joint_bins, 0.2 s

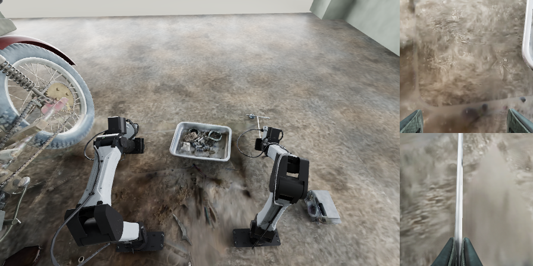R joints -17 107 63 -4 -4 -3, 461 -381 73, 66 -13 -74, -21 -98 -1, 7. L joints 6 83 80 -56 4 6, 357 283 228, 52 -1 -85, -1 -100 1, 63. Camera -101 -7 892, 62 -2 -78, -3 -100 -1

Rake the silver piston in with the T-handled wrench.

126 106 104 128 127 127 0 128 128 128 128 128 128 163
